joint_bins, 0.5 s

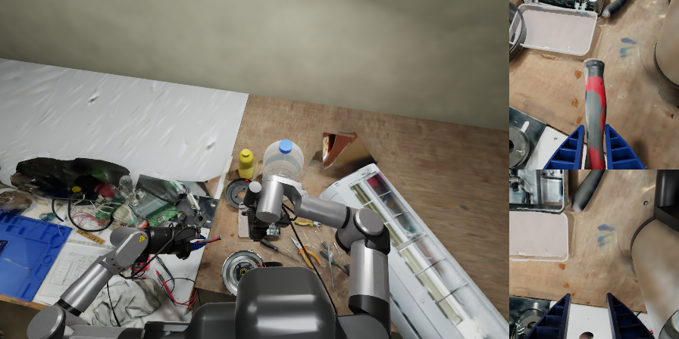R joints -80 -35 54 -97 -84 91 74, 340 29 169, -5 19 -98, -100 -4 4, 31. L joints -9 81 -16 -113 -70 -55 -26, 323 210 126, 15 -65 -74, -98 -21 -1, 17. Camera 50 13 1150, 49 -1 -87, -3 -100 -1

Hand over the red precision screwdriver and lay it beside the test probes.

137 112 139 118 127 117 153 75 159 122 142 149 136 130 160 0
